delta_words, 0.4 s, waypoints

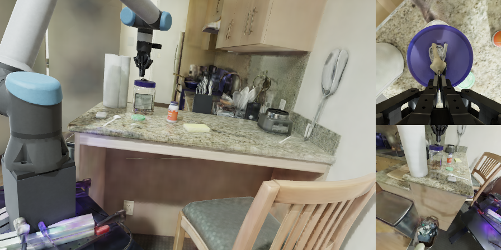R -223 129 1229, 1 100 1, 79 0 -61, 3. Camera 346, 4 29 96, 99 -15 0

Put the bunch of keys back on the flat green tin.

R right 22 up 120 near 100 tipaway 14 tipleft 1 close 3
